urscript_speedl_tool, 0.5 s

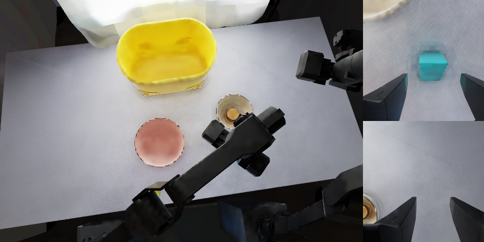R 359 535 254, 7 97 24, 97 -1 -25, 33. L 146 702 100, 2 100 0, 79 -1 -61, 52. Camera 757, 0 96 27, 100 0 0

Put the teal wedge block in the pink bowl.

speedl(in_tool([0.000, 0.000, 0.000, 0.00, 0.00, 0.00]), a=5) # right
rq_move(157) # right
speedl(in_tool([0.000, -0.001, 0.053, 0.00, -0.01, 0.00]), a=5) # left
rq_move(102) # left
